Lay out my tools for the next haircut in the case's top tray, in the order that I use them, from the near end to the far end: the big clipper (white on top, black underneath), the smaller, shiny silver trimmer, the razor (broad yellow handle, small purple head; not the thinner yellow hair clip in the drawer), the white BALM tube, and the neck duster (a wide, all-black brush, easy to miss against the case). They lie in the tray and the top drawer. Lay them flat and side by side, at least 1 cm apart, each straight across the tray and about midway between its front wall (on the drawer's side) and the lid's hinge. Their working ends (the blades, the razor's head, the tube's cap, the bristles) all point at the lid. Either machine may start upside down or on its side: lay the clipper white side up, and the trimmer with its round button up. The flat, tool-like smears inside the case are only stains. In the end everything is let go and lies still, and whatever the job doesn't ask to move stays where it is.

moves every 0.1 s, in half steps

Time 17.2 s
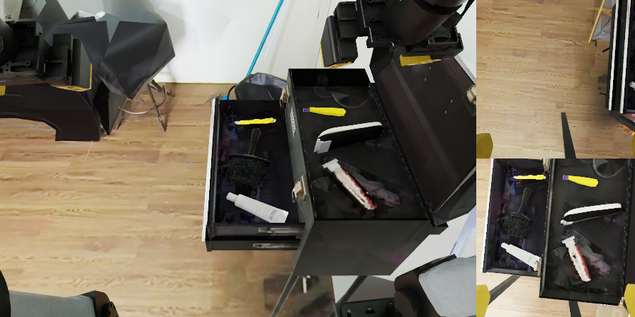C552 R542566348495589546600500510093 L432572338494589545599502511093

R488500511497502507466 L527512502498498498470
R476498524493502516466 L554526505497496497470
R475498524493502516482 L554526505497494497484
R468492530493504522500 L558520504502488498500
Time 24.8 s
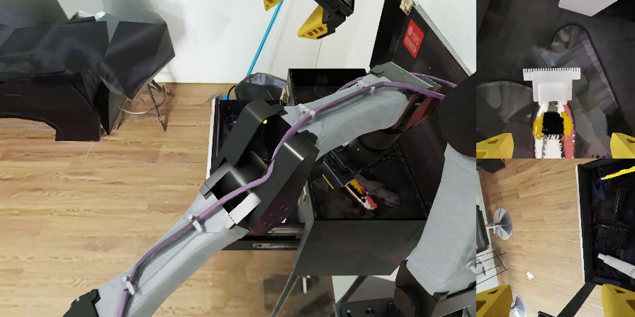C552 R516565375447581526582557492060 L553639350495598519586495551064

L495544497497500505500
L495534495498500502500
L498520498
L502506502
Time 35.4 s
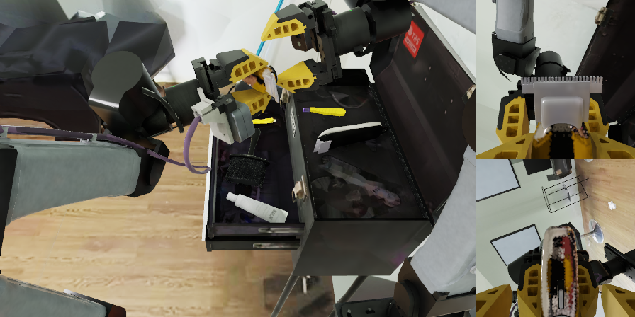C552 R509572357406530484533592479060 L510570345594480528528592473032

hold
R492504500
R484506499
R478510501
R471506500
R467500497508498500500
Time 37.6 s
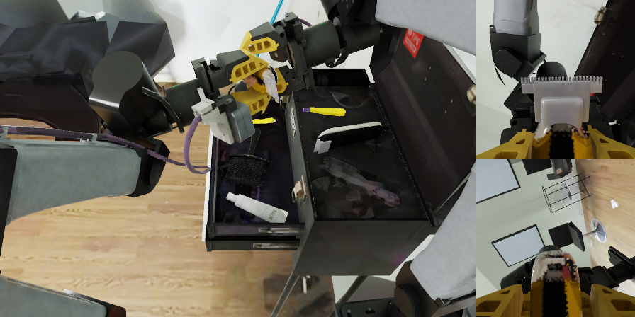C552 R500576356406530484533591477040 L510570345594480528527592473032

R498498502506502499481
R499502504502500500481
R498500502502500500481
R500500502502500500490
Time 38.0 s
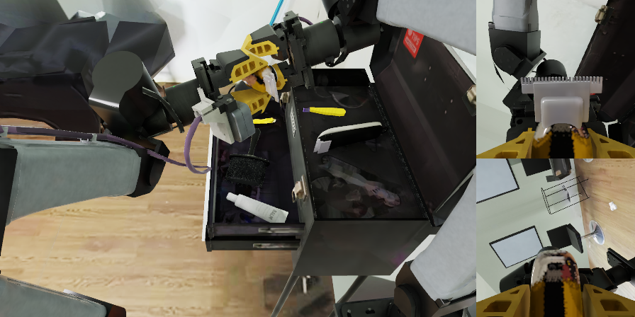C552 R500576356406531484534592478034 L510570345594480529528592474032

R500500502502500500490
R500500502502500500490
hold
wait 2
L500500498498502500522
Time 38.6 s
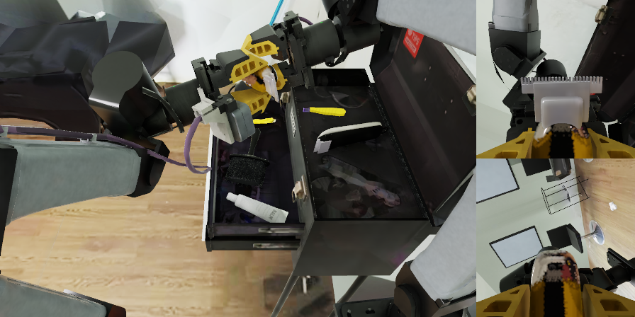C552 R500576356406531485534591478034 L510570345594480529528592474034

L500500498498502500522
L500500498498502500516
R498492498
R497490497497498507490
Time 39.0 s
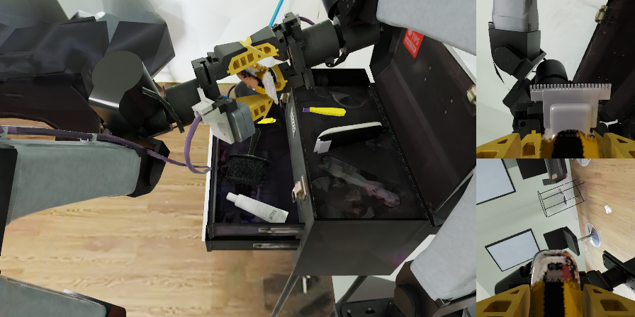C552 R500577356407533486536591479034 L510570345594480529528592474053

R497490497497498507490
R497490497497498507490 L484504493
R497492497497498505490 L467506489
R499492496497498505490 L444512479
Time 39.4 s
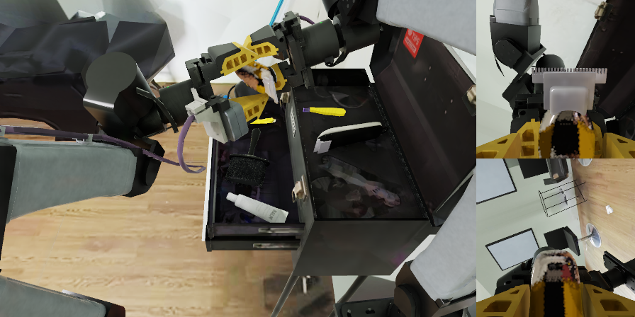C552 R500577356407532486535591479034 L506572346593481531528592472053

R499494496 L434510467
R508504498506494501490 L457514454501502504513
R518516498516490499490 L486516446497502507513
R531528499530482496490 L511532438489498515507
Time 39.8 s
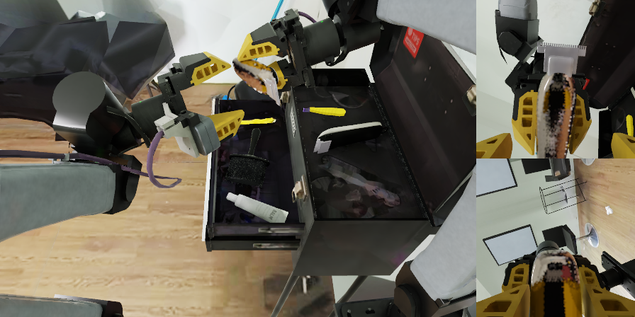C552 R500576356407532484534593487034 L498574341593483533527592470065

R539542500536478494490 L516556443480494521500
R547554500539476492490 L519582457469490527500
R552558495541476489490 L515602474462486533500
R553558490542474485490 L510614498459484540500
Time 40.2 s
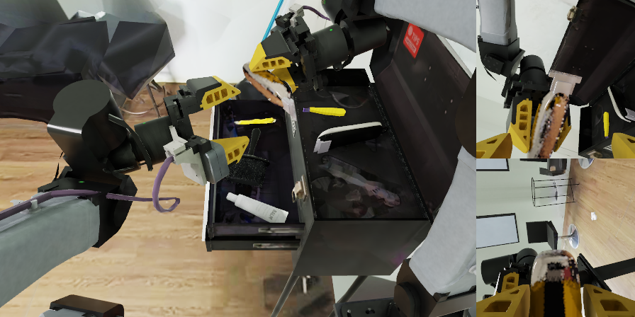C552 R505581357408535482534593512034 L501581333593496536519591463065

R555560490543474482490 L508618508458486544500
R557562490542472479490 L506610525463492547500
R559566489540470477490 L504590536469498548500
R561568489537470473490 L502584549471502547500
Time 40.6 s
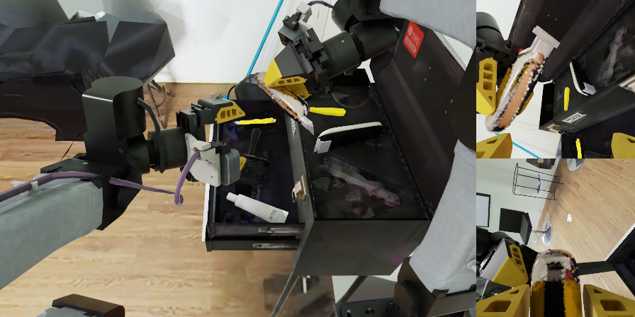C552 R511587358412545482535585540033 L501596338589522539503584446065

R564568486537470472490 L502584549471508547500
R566568486534470468490 L503578542474512542500
R570572483532470467490 L502568538480514539500
R571576480527468463490 L501548516488512527500
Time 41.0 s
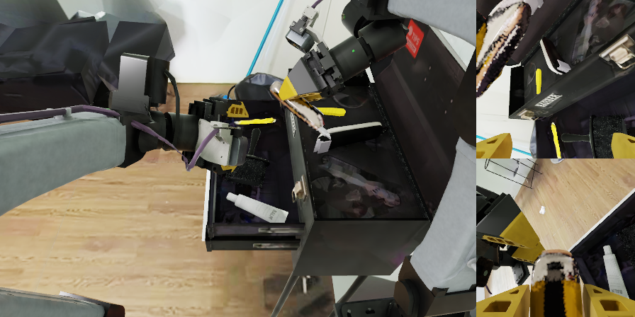C552 R518593359419557485536568564033 L501606347584543533487575435065

R575582476524466462490 L500528500494510518500
R578584473522464458490 L501514487498508509500
R580588472519464457490 L504506491499508506500
R583586476519462457490 L507500494501506504500
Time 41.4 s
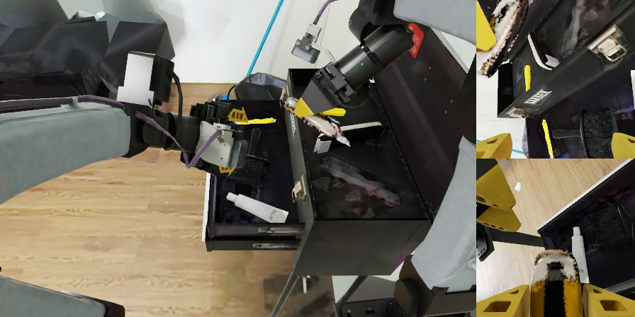C552 R526601359431570485534551579033 L500609347582548530482572433065

R585586477519462455490 L507498494501506504500
R586584481521462456490 L505498497
R588584481524460458490 L505500497
R588580483526460460490 L505502497
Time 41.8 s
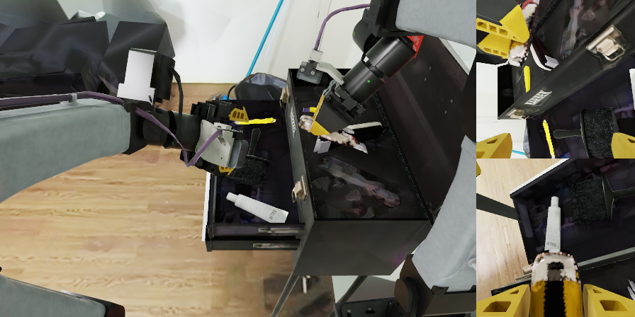C552 R534611358444581485526534590033 L500609347582549529480573434065

R586572483530460461490 L505502497
R585566486535462464490
R583558488540460467490
R580564491538464469490
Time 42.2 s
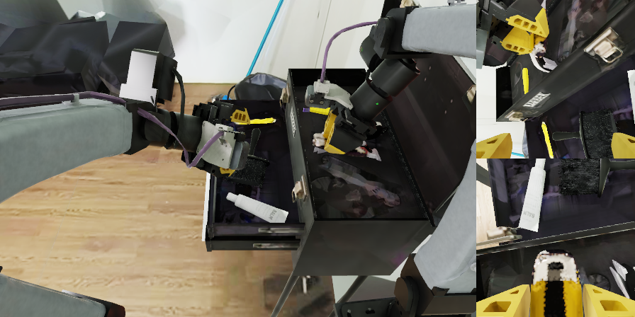C552 R542620357454589492513516598033 L501609346582549528479572434065

R572570494534468470490
R565570496529472471490
R553564497519480475490
R545550500514486479490
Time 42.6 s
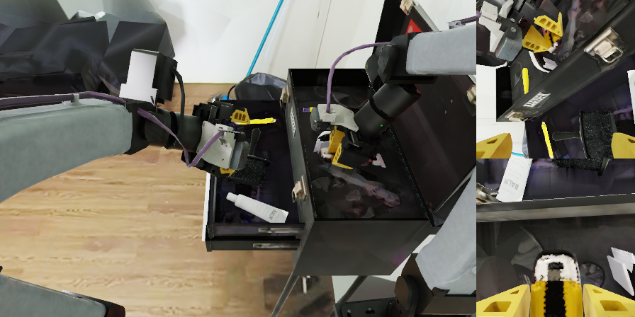C552 R546630357459591499503502600033 L501609346582549528479572434065

R538544498508492482490
R535540492502494481490
R534540486498496482490
R533536483494498483490
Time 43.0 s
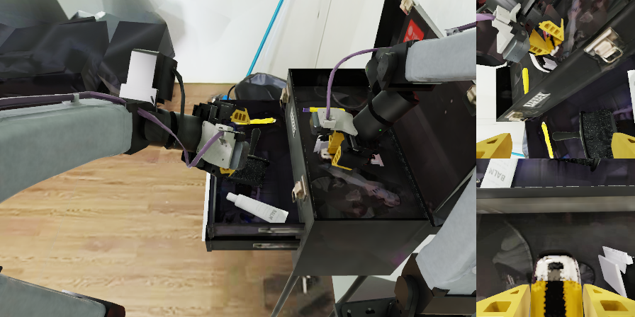C552 R547632359460592504500495600033 L501609346582549528479572434065

R532538479492498483490
R532542477490500484490
R532546477490500484490
R532548477488500484490
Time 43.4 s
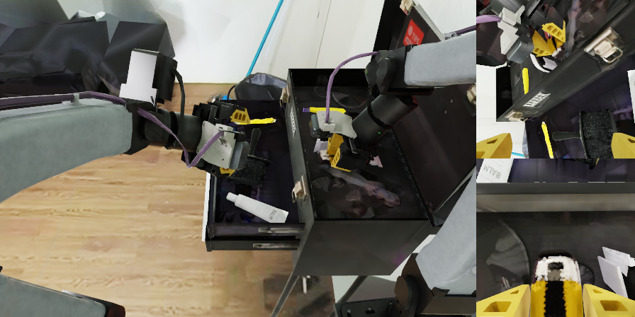C552 R547634359460592506500494600033 L501609346582549528479572434065

R532542477488500484490
R531538475486500483490
R533534472486500483490
R531532473486500483490
R531532473486500485490
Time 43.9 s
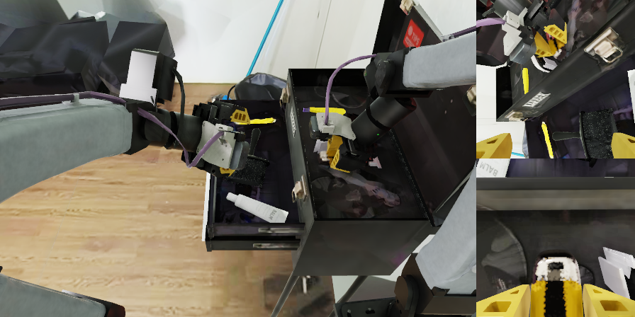C552 R547635359461592506500494600033 L501609346582549528479572434065

R531532473486500485490
R529528475489500486490
R522520481491500488490
R514510487494498491490
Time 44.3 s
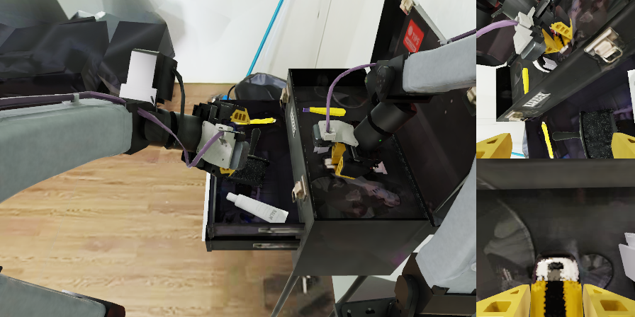C552 R550639357466594502500497600033 L501609346582549528479572434065

R506504490497498495490
R503500493
R498500492
R498498492
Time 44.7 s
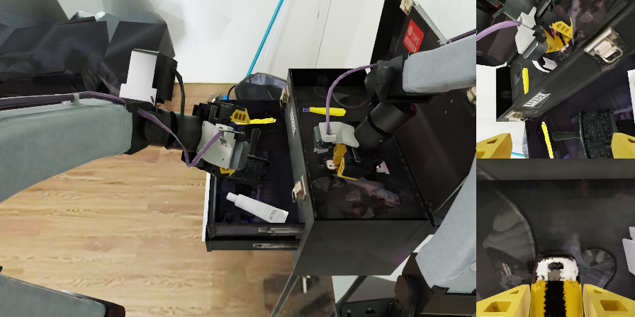C552 R551639357468595502499498600033 L501609346582549528479572434065

R497498495
R497498495
R497498497
hold
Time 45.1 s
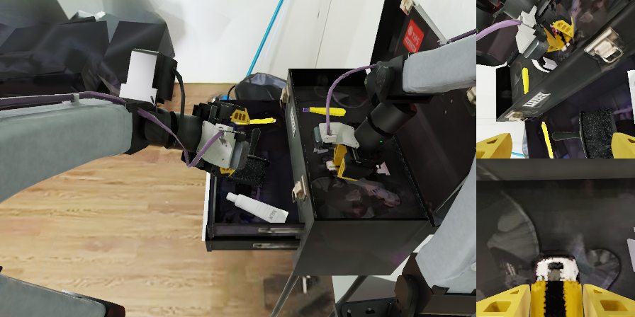C552 R551639356468595501499499600033 L501609346582549528479572434065

hold
hold
R498498500500502502515
R498498500500502502515
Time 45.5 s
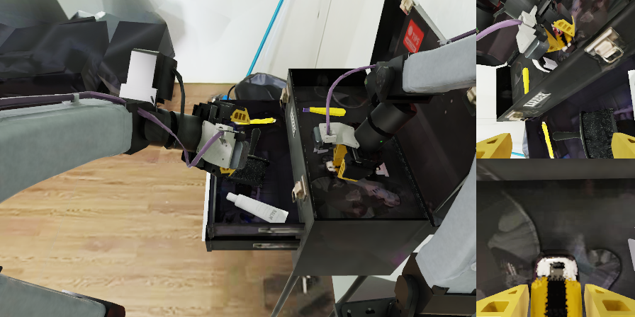C552 R551639356468595501499499600041 L501609346582549528479572434065

R498498500500502502511
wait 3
R500484498
R499468496
R495436495
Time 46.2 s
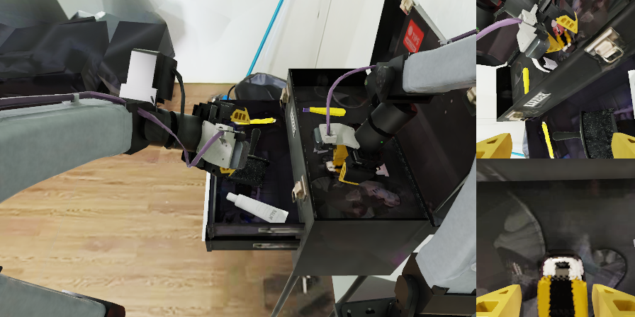C552 R551638355468595499499501600047 L501609346582549528479572434065

R490406502
R480378511
R472368512
R474406504
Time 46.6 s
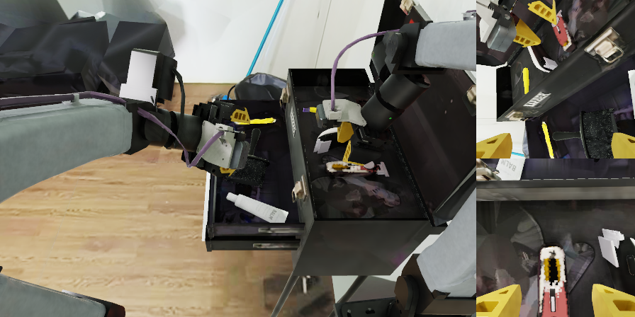C552 R549623357468595503499497600047 L501609346582549528479572434065

R482446494
R492478490494502501500
R493486497
R495486505
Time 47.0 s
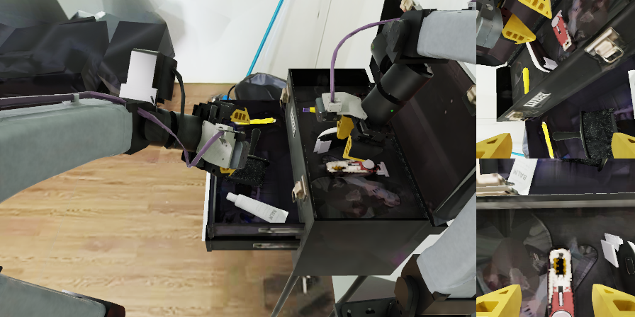C552 R548620355467595499500501600047 L501609346582549528479572434065

R493486508
R494486510
R496488509
R497492507
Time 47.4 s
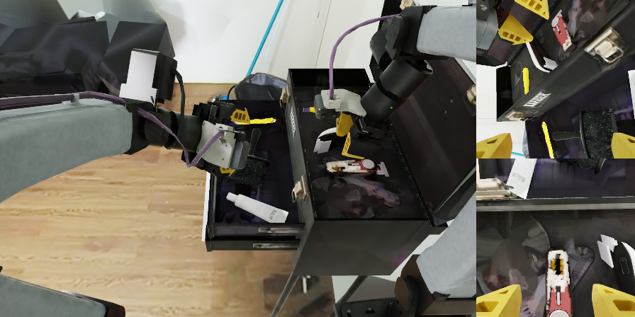C552 R548618356467594500500500600047 L501609346582549528479572434065

R498496502
hold
hold
R501500504499510496509
R503500505496520493509
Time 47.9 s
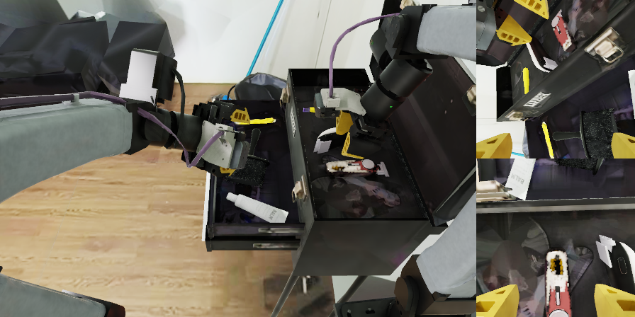C552 R547618356467594500502500600053 L501609346582549528479572434065

R506502511493534487506
R512502516490544482500
R517504521491550475500
R521506520488552474500
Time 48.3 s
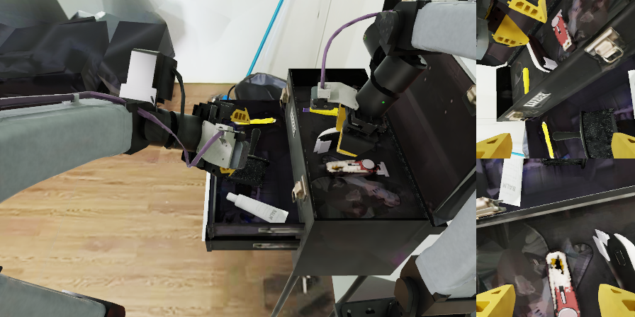C552 R546617357472596502521504598056 L501609346582549528479572434065

R522514518486554472500
R524516517484556473500
R526522517483558471500
R526528515481558471500
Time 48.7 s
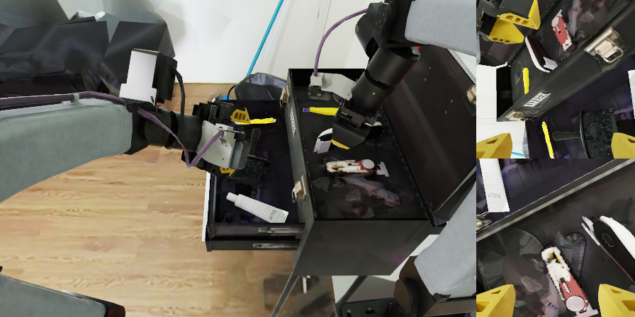C552 R547616360481598503545506589056 L501609346582549528479572434065

R528530514483558471500
R528528514485558470500
R528526516487558470500
R526526517492558471500
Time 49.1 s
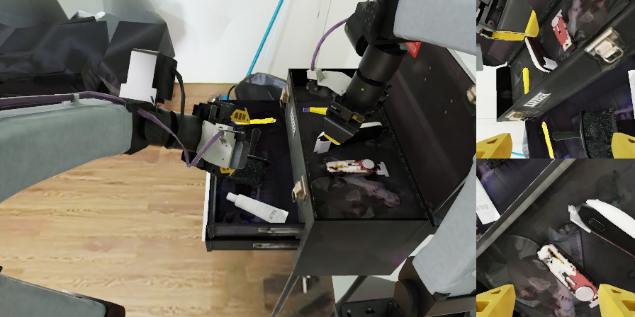C552 R548617362490599502568506574056 L501609346582549528479572434065

R526526517494558471500
R528526516496558470500
R529524520498558470500
R529524522499558469500
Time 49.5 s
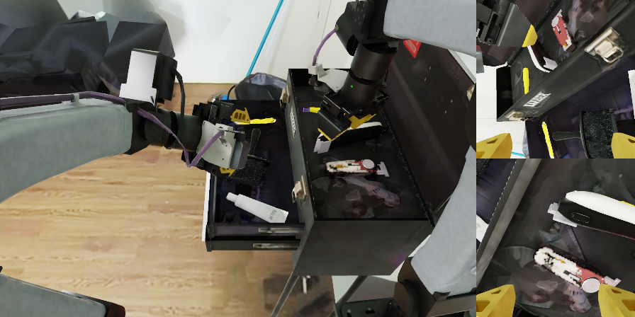C552 R549617363498600502585500553056 L501609346582549528479572434065

R529524522499558469500
R529526520499558467500
R529524520501558469500
R531524520503558469500
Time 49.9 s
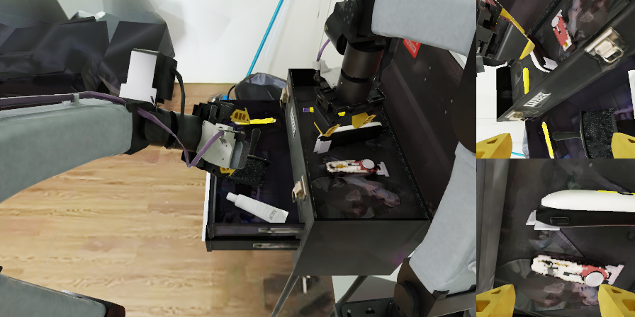C552 R549618366508600501596492528056 L501609346582549528479572434065

R533522519507558468500
R531522520509558467500
R531522522512558469500
R531522522514558468500
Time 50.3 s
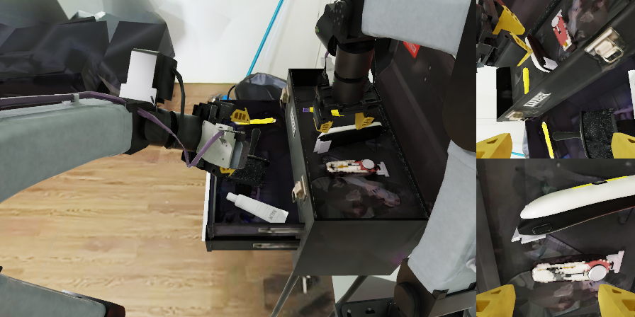C552 R550619367516599502599484501056 L501609346582549528479572434065

R534522523516556468500
R532522526518556468500
R531520528520556469500
R531520528522556469500
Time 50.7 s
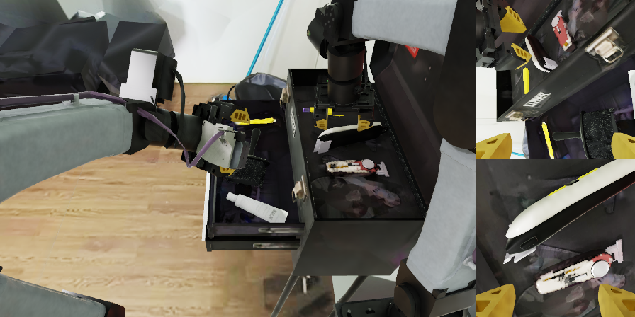C552 R551620369525597503594477475056 L501609346582549528479572434065

R533518528524556468500
R533518530524554468500
R532518532526554468500
R532518532528552469500
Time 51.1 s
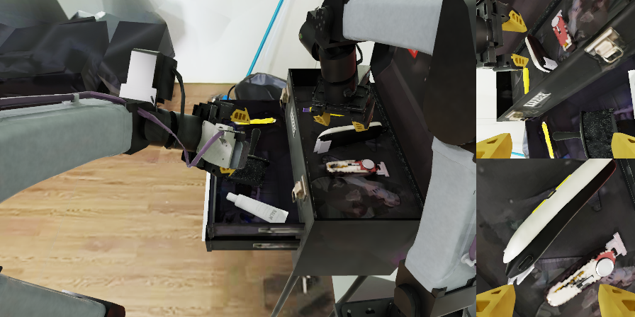C552 R552620371533594504582473449056 L501609346582549528479572434065

R533516530530552469500
R533516530532550470500
R532516532537550472500
R530516534539548471500
